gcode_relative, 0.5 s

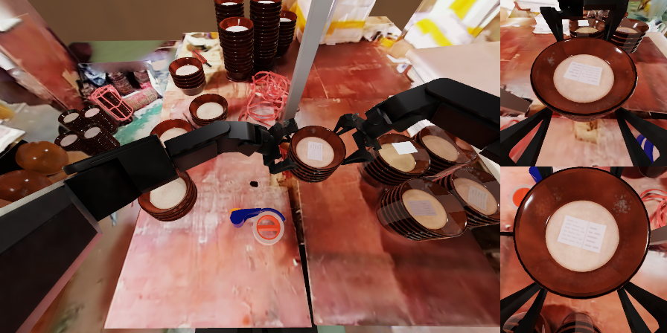R 527 -247 172, -3 50 -86, 100 7 1, 98. L 515 -100 165, 8 -84 -54, -100 -8 -3, 97. Base. Camera 217 28 599, 50 0 -87, 0 -100 0

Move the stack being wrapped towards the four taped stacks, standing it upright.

T1 G91 G1 X-21.8 Y-72.4 Z-20.2 A-3.7 B-0.1 C-0.1 S95.7
T2 G91 G1 X-20.6 Y-72.8 Z-15.0 A-3.5 B-0.2 C-1.0 S94.2
M100 (base) 0.0 0.0 -0.2
